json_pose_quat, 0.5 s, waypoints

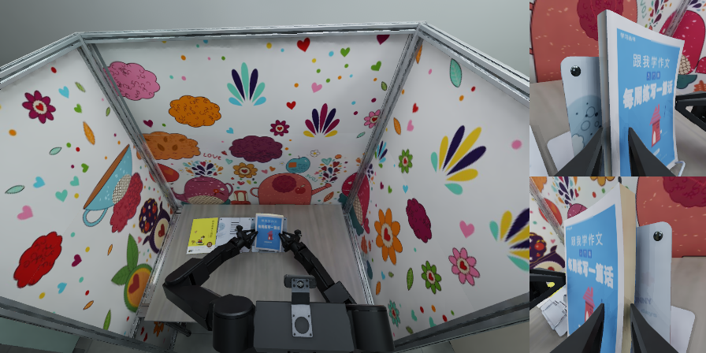R 492 32 119, 75 66 -6, 59 -71 -37, 25. L 501 186 124, 69 -71 -13, -65 -69 30, 23. Camera -127 73 1254, 68 4 -73, 3 -100 -3
{"right": {"position": [0.492, 0.032, 0.119], "rotation": [0.359, -0.717, -0.122, -0.586], "gripper": 0.025}, "left": {"position": [0.501, 0.186, 0.124], "rotation": [0.346, 0.729, -0.181, 0.562], "gripper": 0.023}}

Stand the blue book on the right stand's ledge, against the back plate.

{"right": {"position": [0.459, 0.004, 0.128], "rotation": [0.362, -0.712, -0.124, -0.589], "gripper": 0.032}, "left": {"position": [0.467, 0.212, 0.133], "rotation": [0.352, 0.728, -0.180, 0.561], "gripper": 0.026}}
